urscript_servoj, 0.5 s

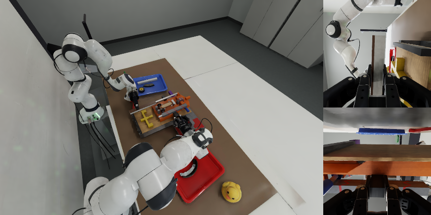R joints -9 35 19 -108 89 102 35, 586 -62 123, -2 100 1, -100 -2 -2, 25. L joints -30 2 17 -152 -92 90 -116, 339 92 149, -10 -99 2, -2 -1 -100, 21. Camera 245 -528 951, 26 55 -79, 90 -43 0
servoj([-0.1609, 0.6168, 0.3345, -1.8898, 1.5520, 1.7793, 0.6145]) # right
rq_move(181) # right
servoj([-0.5250, 0.0293, 0.2950, -2.6543, -1.6135, 1.5677, -2.0291]) # left
rq_move(194) # left

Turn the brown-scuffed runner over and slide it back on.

servoj([-0.1577, 0.6165, 0.3336, -1.8998, 1.5592, 1.7935, 0.6278]) # right
rq_move(255) # right
servoj([-0.5450, -0.1262, 0.2624, -2.8191, -1.6671, 1.6534, -1.9804]) # left
rq_move(254) # left
